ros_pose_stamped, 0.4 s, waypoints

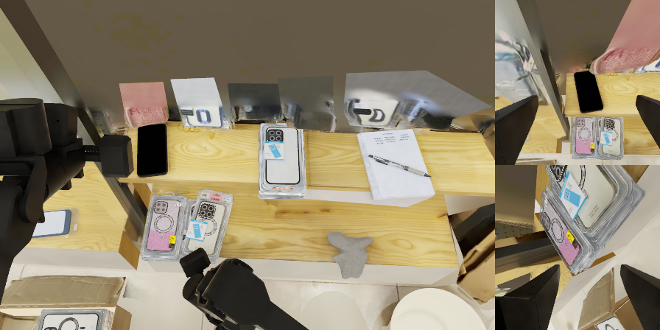R 250 97 107, 64 47 -61, -53 -30 -79, 54. L 352 229 543, 77 -1 -64, -2 -100 0, 86. Camera -1 -49 1100, 49 2 -87, 2 -100 -1
right_pose: {position: {x: 0.2497, y: 0.0973, z: 0.1068}, orientation: {x: -0.784, y: 0.435, z: -0.182, w: 0.404}}
right_gripper: {position: 0.0537}
left_pose: {position: {x: 0.3521, y: 0.2293, z: 0.5430}, orientation: {x: 0.906, y: -0.010, z: 0.424, w: 0.002}}
left_gripper: {position: 0.0860}

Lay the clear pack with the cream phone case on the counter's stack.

right_pose: {position: {x: 0.2632, y: 0.0870, z: 0.1063}, orientation: {x: -0.788, y: 0.418, z: -0.187, w: 0.412}}
right_gripper: {position: 0.0606}
left_pose: {position: {x: 0.3520, y: 0.2292, z: 0.5432}, orientation: {x: 0.905, y: -0.010, z: 0.424, w: 0.002}}
